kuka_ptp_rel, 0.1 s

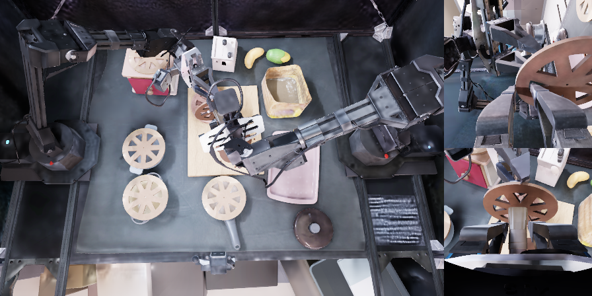R joints 17 14 3 -52 78 103, 24 -15 183, 72 25 -65, 33 -94 1, 24. L joints 38 30 7 -87 94 -144, 81 0 201, -86 -52 1, -1 0 -100, 17. Camera -282 -15 874, 32 0 -95, -2 -100 -1

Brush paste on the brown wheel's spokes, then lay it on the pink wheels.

R: PTP_REL {A1 -0.33, A2 0.15, A3 -0.23, A4 0.05, A5 -0.23, A6 -0.08}
R: GRIP(0.0)
L: GRIP(0.0)
